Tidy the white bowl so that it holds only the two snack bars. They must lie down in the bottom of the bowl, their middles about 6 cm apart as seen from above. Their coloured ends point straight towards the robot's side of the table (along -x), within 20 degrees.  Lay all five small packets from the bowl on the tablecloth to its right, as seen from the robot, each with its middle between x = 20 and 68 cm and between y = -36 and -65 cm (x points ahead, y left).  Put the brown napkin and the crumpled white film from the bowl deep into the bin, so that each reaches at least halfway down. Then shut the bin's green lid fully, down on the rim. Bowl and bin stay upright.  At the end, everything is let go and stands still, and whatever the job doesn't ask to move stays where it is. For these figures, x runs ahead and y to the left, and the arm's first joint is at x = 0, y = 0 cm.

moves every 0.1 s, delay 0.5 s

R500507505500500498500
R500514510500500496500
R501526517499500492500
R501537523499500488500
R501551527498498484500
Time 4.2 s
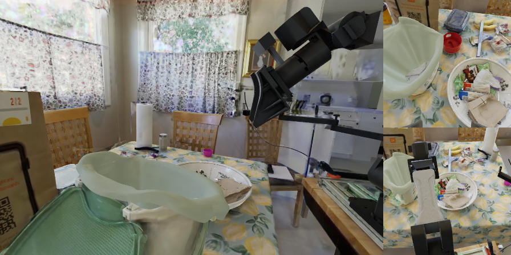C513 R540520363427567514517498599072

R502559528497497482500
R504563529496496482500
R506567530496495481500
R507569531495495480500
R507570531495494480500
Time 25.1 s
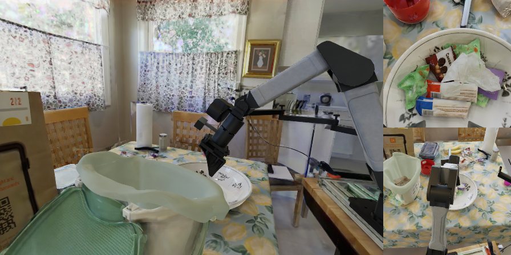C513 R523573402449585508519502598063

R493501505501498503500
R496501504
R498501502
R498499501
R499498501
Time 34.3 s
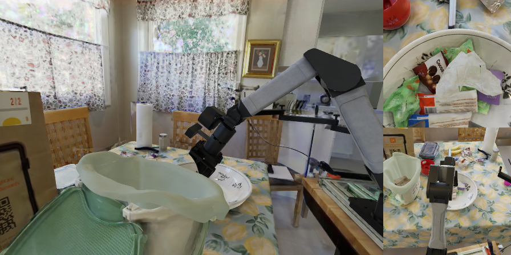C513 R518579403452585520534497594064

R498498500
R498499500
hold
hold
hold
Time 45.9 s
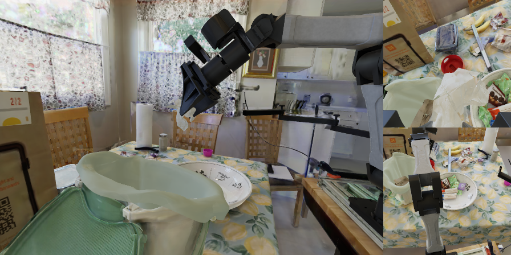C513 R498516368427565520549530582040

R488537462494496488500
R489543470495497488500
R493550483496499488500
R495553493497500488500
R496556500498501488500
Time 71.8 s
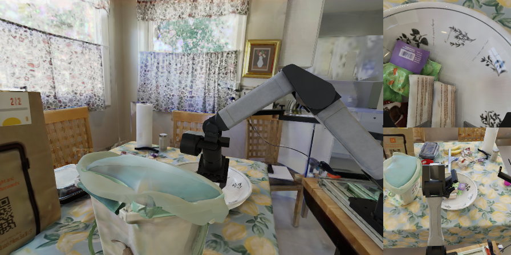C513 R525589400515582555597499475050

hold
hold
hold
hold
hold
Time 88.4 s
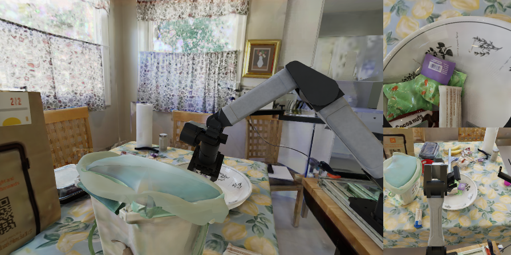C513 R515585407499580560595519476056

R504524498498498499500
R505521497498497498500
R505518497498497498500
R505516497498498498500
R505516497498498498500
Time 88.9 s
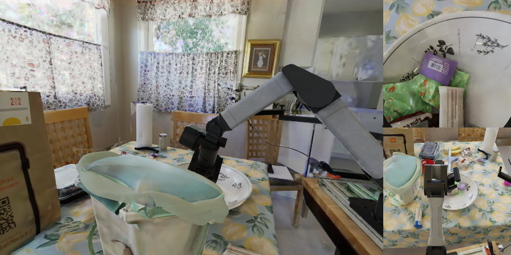C513 R514588408498579561595520477056

R505516497498498498500
R505515497498498498500
R503510497
R500503499
R497499500
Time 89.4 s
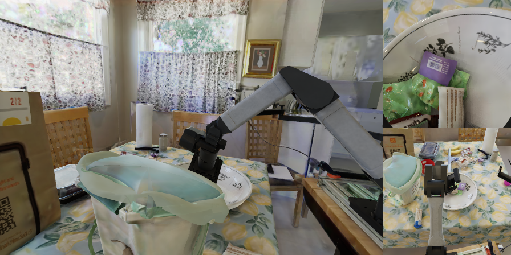C513 R514590408498579561595520477056

R498498499
R498498499
R499498499
hold
hold
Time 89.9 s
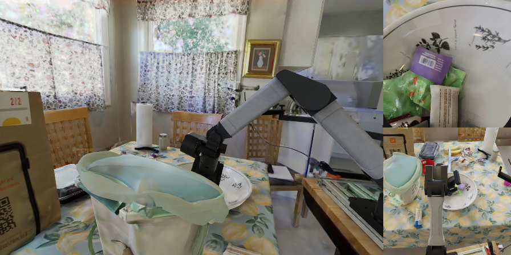C513 R516594407499580560596517479056

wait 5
R500499500500500501495
R500499501500500501495
R500498500500500501495
R498496501500500501495
R498496501500500501495
R498496501500500501495
R498491501501500501495
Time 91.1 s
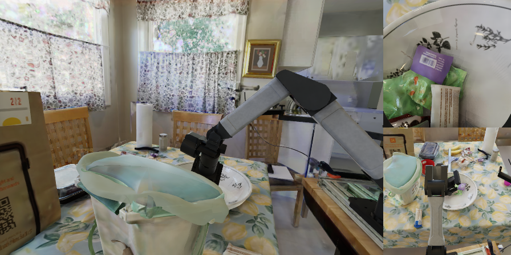C513 R516595407498580559596518479054

R498486501501500501495
R498476501501500501495
R498466502501500501495
R498460502501500501495
R498458502501500501495
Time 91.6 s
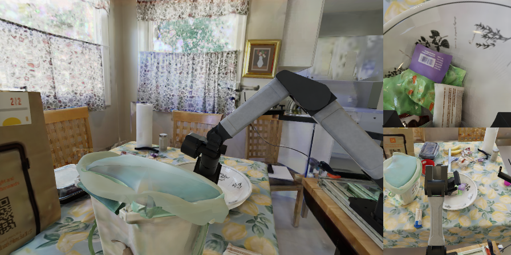C513 R516595407498581559596518479041

R497464502501500500508
R498471501
R499479501
R501484501
R500484502
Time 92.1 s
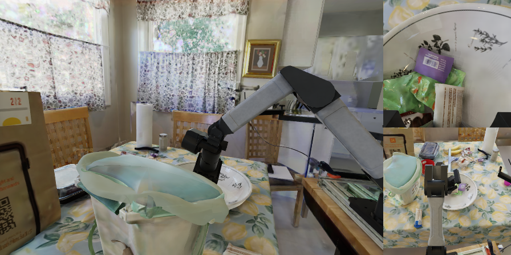C513 R516590407498581559596518479039

R498484502
R497484502
R497484502
R497485503
R498488502
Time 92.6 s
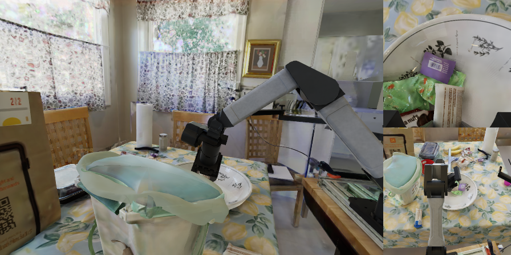C513 R516586407498581559596517479039

R499494501
hold
R502503501
R502503501
R501503501
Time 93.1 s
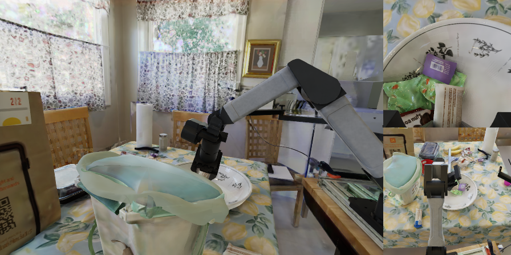C513 R516583407498581559596518479039

R501502501
R501502501
R501503501
R501503500
R500503500
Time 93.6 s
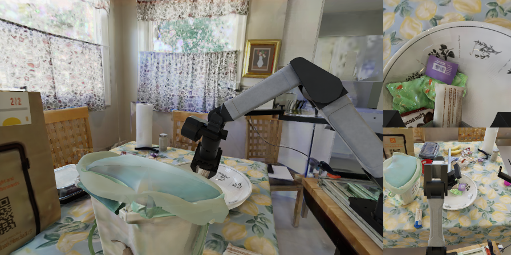C513 R515581407497581559596519479039

R500503500
R504496495500496500500
R507491489500492499500
R513482480501486498500
R514472475501481499500
R513466467502475501500
R511465462502470502500
R513470458502467501500
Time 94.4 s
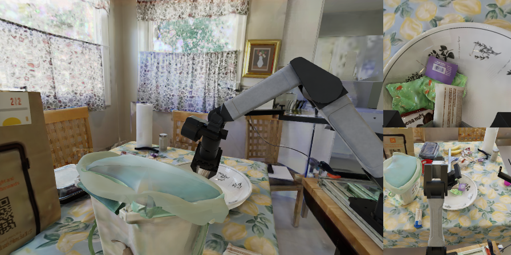C513 R516581407498580560596517480039

R514474457502464500500
R515480455502462500500
R517483454503460500500
R517490454503459500500
R517494454503459500500
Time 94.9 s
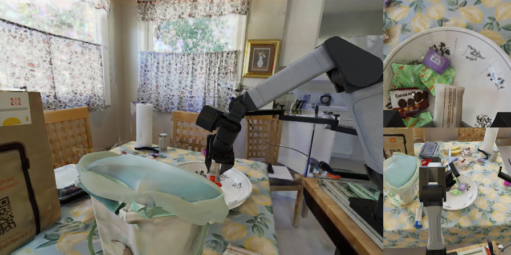C513 R526570397488579560599513504039

R516504456503459499500
R516511456503460499500
R514521459503461498500
R513528462502463498500
R509536467501466497500
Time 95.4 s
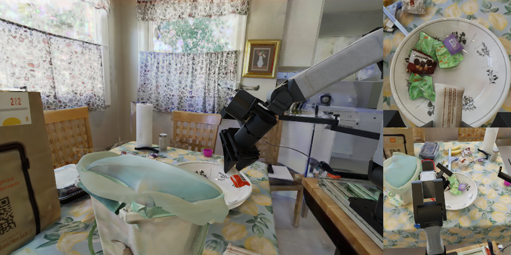C513 R536561381464577553588509547039

R507541470500469497500
R502547474499474497500
R500554477498477496500
R499553483498484498500
R497547487498489501500
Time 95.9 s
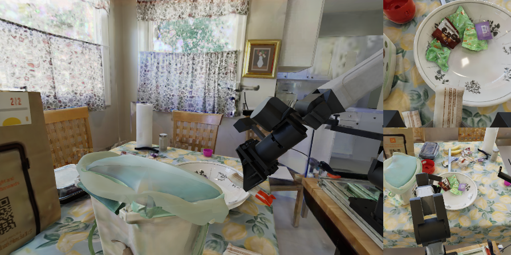C513 R544566368450578538562502578039

R493535490498493504500
R490528492498495506500
R491522492498496506500
R495521492498496504500
R498516492498496503500
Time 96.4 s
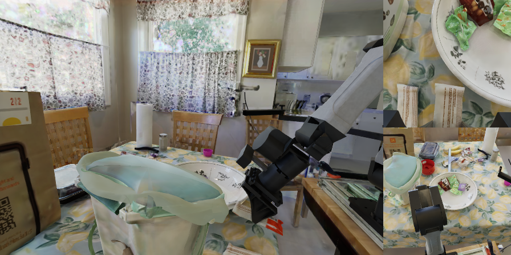C513 R549586361450584524538496593039

R500512492497496502500
R501508492497497501517
R503507492497497501517
R505508492497497500511
R506508492497497499500
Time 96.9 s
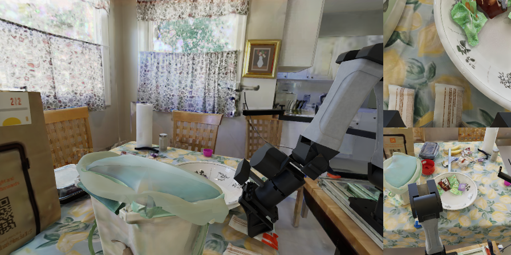C513 R547595361448582523536497593039

R506504493498497498500
R505498495498498498500
R503488496
R503479498
R502475498
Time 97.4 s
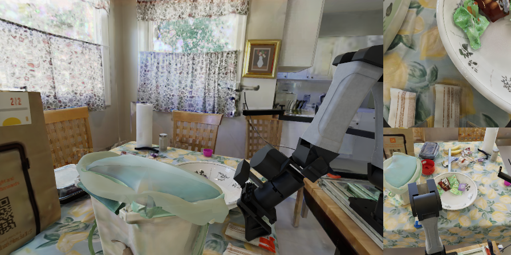C513 R546595361445580522535498594057

R501474499
R502481499
R501485499
R500488499
R499490499
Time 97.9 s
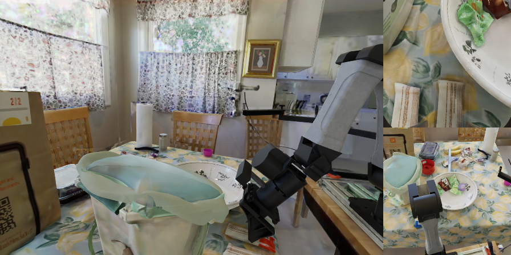C513 R547594359445581520533500594056

R497490499
R495489500
R495489500
R494489500
R494490500
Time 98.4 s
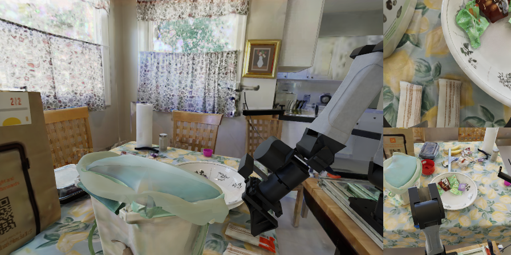C513 R548590359446582519533499594056

R497495500
hold
R503501499
R502501500
hold
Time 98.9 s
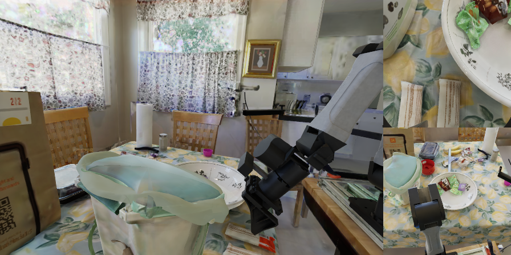C513 R548588359446582519533499594056

hold
hold
R501491502501501502500
R503482505502502504500
R506472510503503506505
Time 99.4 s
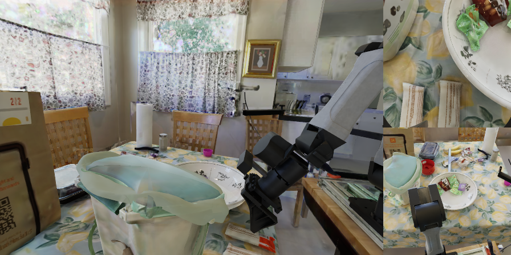C513 R547587359446582519533499594056

R510469515504504506505
R514473522504506503505
R518478528504507500500
R515486536503508497500
R508487540502508497500
R496490547501508497500
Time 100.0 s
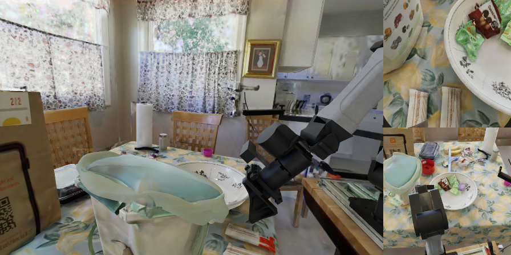C513 R546581359441578520533501595056

R486492551500507498500
R480503555498505497500
R478512557497504495500
R476519558496503496500
R473520559496503497500
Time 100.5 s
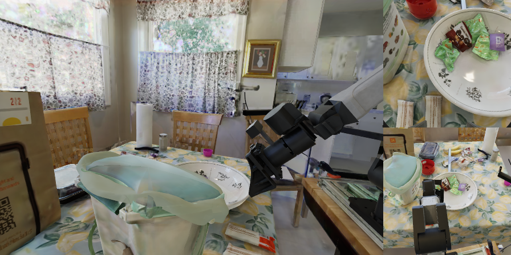C513 R547568372438573529542500591059

R472522558496502499500
R471523558496502500500
R473525553497502500500
R476526549497502500500
R481525540497501500500
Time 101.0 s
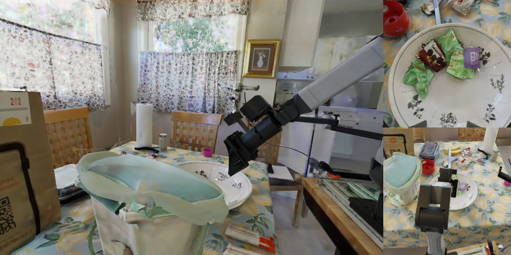C513 R538567396442574534551500586059

R486525534497501500500
R494521520497501499500
R500518509497501498500
R503516502497500497500
R504515501497500497500
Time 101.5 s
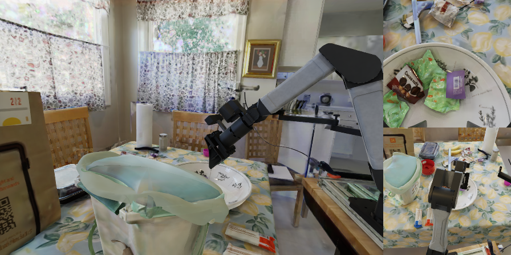C513 R526573418442574535555503584059

R504515502498501497500
R504516502498501497500
R504515502498501497500
R503510502
R502503503
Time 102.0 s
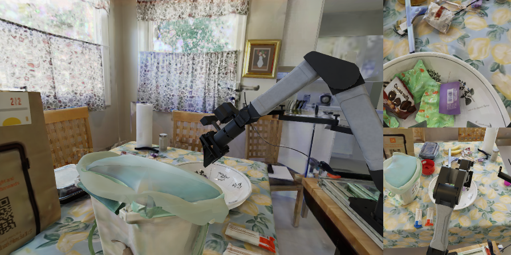C513 R523575424441573534555505583059

R500498503
R499497502
R500498501
hold
hold
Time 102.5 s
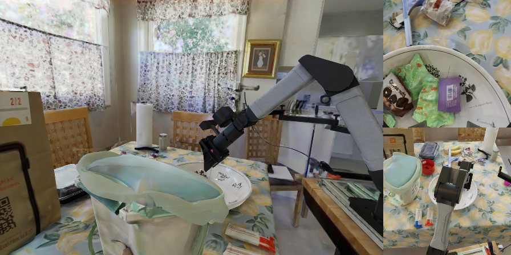C513 R523579424444576532555506583059

hold
R493506505
R487514510502500500500
R482521513
R483524511
R486519509
R488513508503500501500
R489509508504501502500
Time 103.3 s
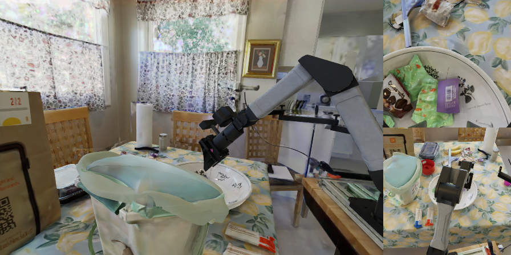C513 R523579425444576533555505583059

R489509508504501502500
R491508507504501502500
R492508506503501501500
R493507505503500502500
R492508505503500502500
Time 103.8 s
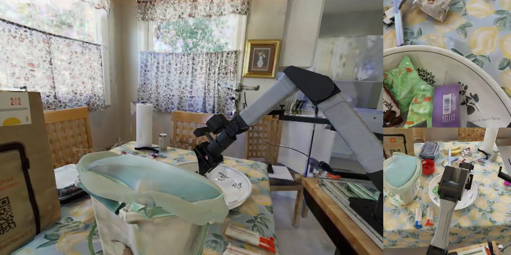C513 R520587428445578531555506583059

R493509504503500502500
R494508504503500502500
R494505503503501502500
R494504503503501501500
R495505502
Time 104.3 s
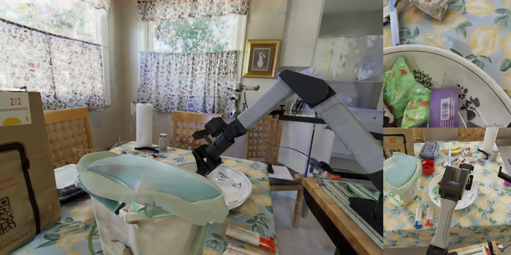C513 R518591429445577532556505583059

R495505502
R496505502
R496504501
R497504501
R497503500
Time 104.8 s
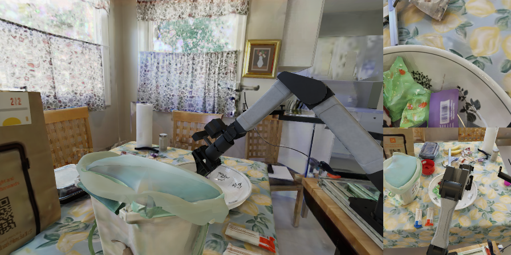C513 R518592430445577533556505583059

R498503500
R498503499
R499503499
R499502499
R499502499
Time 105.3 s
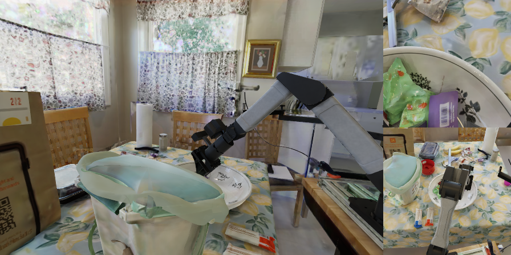C513 R517592431445576534556503583059

R500502499
R500502499
R500502499
R500503499
R500503499
R500502499
R500505499495500503500
R500508498491500506500
R500507499491499506495
R499507497492499505495
R499506496494499503495
R502505499496501501495
R503505500496501501495
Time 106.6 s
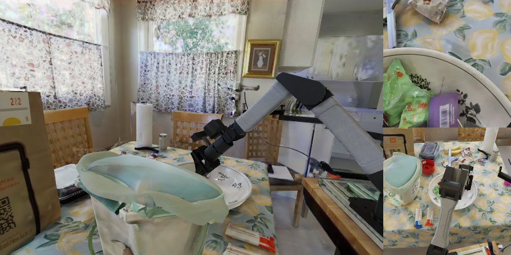C513 R517592431444575535556503583059

R503505500496501501495
R505500501497502500495
R504495501497502500495
R505485501497502500495
R506475502498502500495
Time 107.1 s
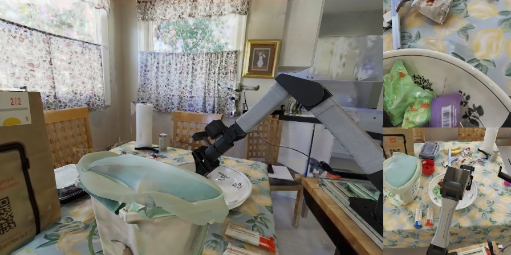C513 R516593430441574531554509583049

R506469502497502500495
R506464501497502500495
R506462500498501500495
R506461500498501500495
R505462500498501501495
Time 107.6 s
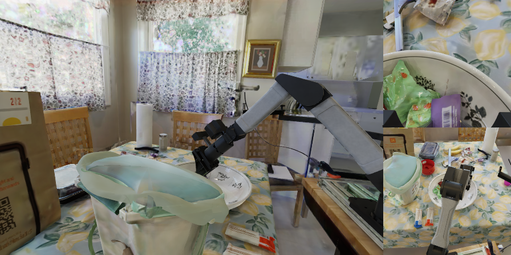C513 R515592430440574530554510583041

R505463501499501502507
R505465501
R505467501
R505469500
R505469500
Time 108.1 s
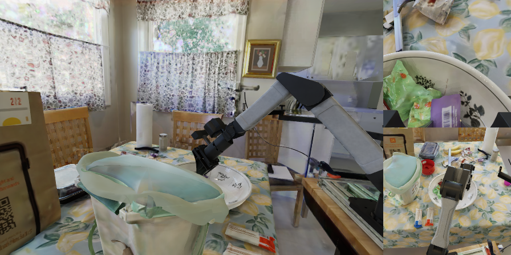C513 R516591430442576529555510583040

R504471499
R502477499
R503488499
R503499498
R503506497497500499500
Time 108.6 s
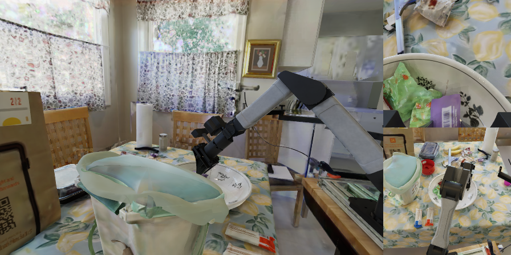C513 R515589430442576529555510583039

R502506497
R500504498
R499504499
R499504499
R499504500
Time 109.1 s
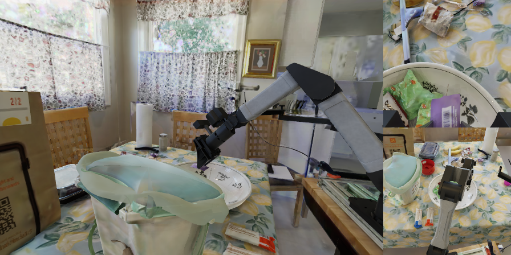C513 R516581431440574531555510583039

R500504500
R500503500
R500503500
R501491502503502501500
R502479504506505502500
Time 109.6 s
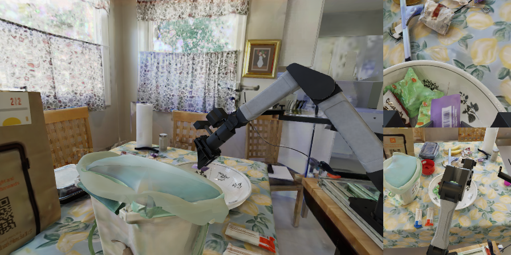C513 R516581430440575529555512583039

R504464510511508504500
R505448516516511507500
R504437528521514509500
R501433537524516511500
R502444548525517510500
R505457553524519508500
R508473560523519506500
R509481569522520506500
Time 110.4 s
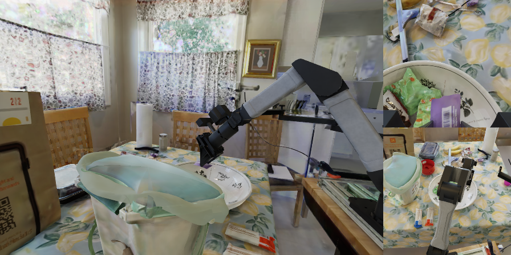C513 R519576431442573536560509580039

R508493577522520505500
R507504580521520504500
R510513577519518502500
R512515574517516502500
R515515569514514502500
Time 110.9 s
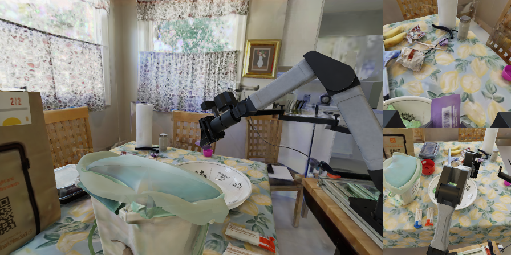C513 R519561444443557559571498570039

R519515566512512502500
R525519559508509502500
R530524552503507501500
R538529541497503501500
R541533531491499501500
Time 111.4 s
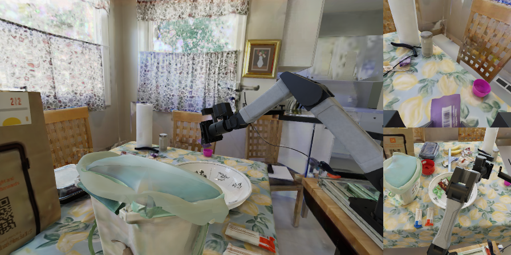C513 R523568474458541581586490550039

R543539517485495500500
R543545506481493500500
R525543496484493500500
R507540491489494500500
R495535490493495500500
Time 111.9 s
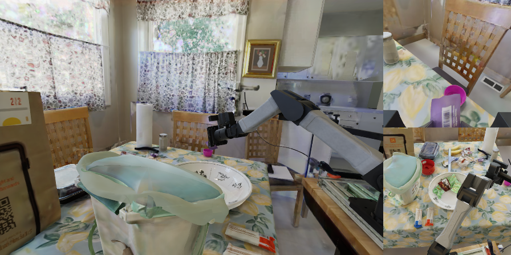C513 R536578496467538587592491539039

R485530489496495500500
R487521492498496500500
R489512495
R490505498500498500520
R491503499501498500520
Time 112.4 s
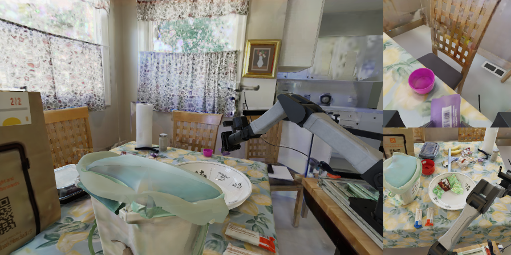C513 R554589501465550580591498541039

R491502499501498500513
R492504498
R493501498
R495499499
R497491500
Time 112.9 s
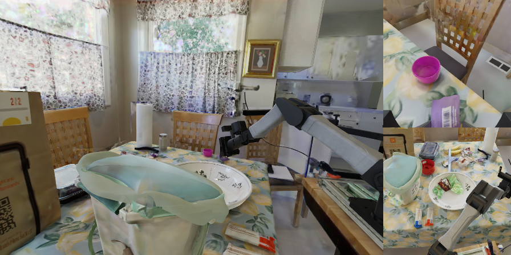C513 R552594499463553577590499543046

R500485501
R501483501
R501479501
R501478501
R500475502
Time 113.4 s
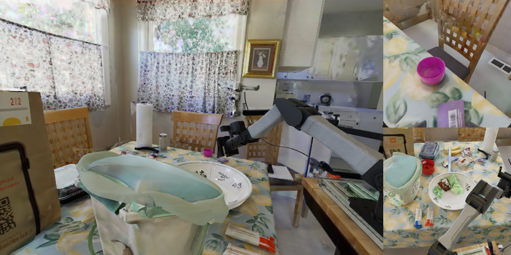C513 R550594499462552576589499545060

R500474503
R499473504
R499472504
R499472505503500501500
R499472505503500501500
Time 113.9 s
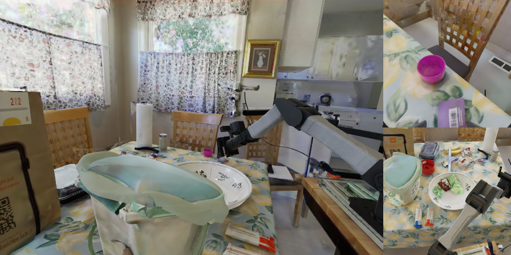C513 R550595498462553576589499545060

R499472505503500501500
R499472505503500501500
R499475505503500501500
R499484504
R501497501
R502508498
